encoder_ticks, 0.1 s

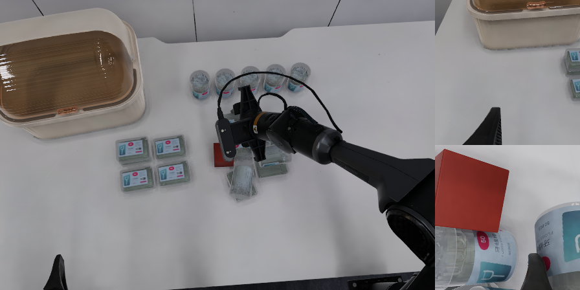R joints 33 113 -70 -11 17 -63, 408 -50 107, 46 30 -84, 84 16 52, 48. L joints 0 1 -29 5 63 -3, 111 325 286, 85 9 -53, 8 -100 -3, 99. Camera 85 28 845, 34 -3 -94, -9 -100 0
2420,3337,1254,1926,2238,1334,48,2047,2061,1719,2102,2764,2017,99

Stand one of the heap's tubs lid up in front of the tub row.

2446,3384,1149,1822,2358,1309,42,2047,2061,1719,2102,2764,2017,99
